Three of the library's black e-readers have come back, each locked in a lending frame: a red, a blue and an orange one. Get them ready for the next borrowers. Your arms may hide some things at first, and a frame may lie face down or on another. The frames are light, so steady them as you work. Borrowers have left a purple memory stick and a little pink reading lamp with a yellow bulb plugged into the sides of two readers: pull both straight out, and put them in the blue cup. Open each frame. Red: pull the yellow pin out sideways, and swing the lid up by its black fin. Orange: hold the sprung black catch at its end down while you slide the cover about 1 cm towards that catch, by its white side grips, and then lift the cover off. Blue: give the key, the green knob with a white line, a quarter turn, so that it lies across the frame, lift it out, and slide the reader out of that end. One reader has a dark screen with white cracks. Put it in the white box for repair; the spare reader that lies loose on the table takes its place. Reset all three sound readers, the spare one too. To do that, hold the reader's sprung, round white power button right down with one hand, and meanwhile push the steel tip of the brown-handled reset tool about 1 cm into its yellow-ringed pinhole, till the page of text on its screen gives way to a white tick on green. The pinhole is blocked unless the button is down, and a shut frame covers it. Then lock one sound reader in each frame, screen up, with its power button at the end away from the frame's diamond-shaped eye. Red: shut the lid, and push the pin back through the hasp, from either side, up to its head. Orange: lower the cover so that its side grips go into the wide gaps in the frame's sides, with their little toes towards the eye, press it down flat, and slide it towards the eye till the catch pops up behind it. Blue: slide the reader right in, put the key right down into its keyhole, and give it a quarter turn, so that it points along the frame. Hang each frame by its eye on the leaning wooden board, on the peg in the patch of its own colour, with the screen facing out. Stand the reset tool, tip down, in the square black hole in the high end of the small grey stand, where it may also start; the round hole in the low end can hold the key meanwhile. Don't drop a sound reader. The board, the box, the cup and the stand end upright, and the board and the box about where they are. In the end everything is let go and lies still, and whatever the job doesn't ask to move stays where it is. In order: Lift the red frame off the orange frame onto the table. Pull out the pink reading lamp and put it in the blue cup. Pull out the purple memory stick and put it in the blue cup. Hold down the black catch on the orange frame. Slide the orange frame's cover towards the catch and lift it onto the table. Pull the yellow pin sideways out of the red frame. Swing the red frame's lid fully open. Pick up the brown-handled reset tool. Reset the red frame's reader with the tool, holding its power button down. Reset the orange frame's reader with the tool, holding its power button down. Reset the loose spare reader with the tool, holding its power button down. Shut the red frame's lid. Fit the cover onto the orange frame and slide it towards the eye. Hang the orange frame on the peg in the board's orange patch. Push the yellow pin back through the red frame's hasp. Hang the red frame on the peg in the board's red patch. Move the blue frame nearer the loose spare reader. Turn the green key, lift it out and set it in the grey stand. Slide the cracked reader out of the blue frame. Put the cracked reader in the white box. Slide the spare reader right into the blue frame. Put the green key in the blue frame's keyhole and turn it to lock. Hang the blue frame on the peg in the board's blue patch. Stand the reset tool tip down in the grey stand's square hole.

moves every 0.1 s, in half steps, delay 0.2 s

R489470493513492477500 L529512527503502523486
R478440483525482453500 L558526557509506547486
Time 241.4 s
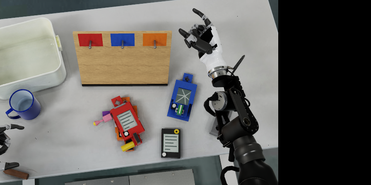C570 R530723388451428549541531586089e567725275 L416741304600502499501516599092e375688227

R474428479532480445500 L573518569512508552484
R470434477532480447500 L575516571513508550490
R459446471534480447500 L579516569513510550486
R453454467536480448500 L582516572513510550489
R444470459536480450500 L584514572513510550486
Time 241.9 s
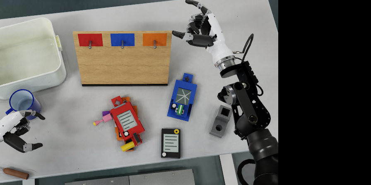C570 R521709382415451521530489595089e576719278 L431751319587549496499510600064e378690236

R440478457538480452500 L588512572514510550490
R437492453540478452500 L590514573513510550486
R437498449540478452500 L595516571513510550489
R438508447539478454500 L565502546509508525500
R438514445541476456500 L539490514504506502500
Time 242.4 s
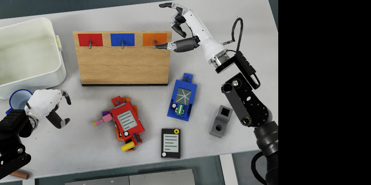C570 R507707371401488495501453588089e581713281 L446759335556583498501502600041e385697254

R440528441541474456500
R444534439541474458500
R448542440541474458500
R450548440541472458500
R458556441541468460500
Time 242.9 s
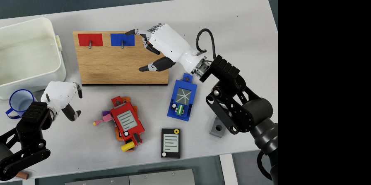C570 R490716354411539476455432557089e582707284 L453758338551586498504499600038e391699262

R464562442539468460500
R474564449534472464500
R479558453530472469500
R491564457528470467500
R499570458530468465500
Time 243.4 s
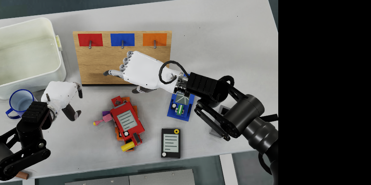C570 R483731341436572474423440521089e580703286 L453758339551586498504499600038e391699262

R510578461533464461500 Le500488504
R517586460533462459500e484466518 Le500488504
R520580464531464461500e482462520 L497494506
R522572468528464463500
R520570468526466465500 L498504498
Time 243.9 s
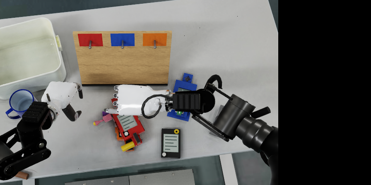C570 R486753331473595484407470480089e577698289 L453758339551586498504499600038e391698262

R518574468526468465500
R506540481514480481500e479478512
R497508492502494496500e487478509
R497494506
hold
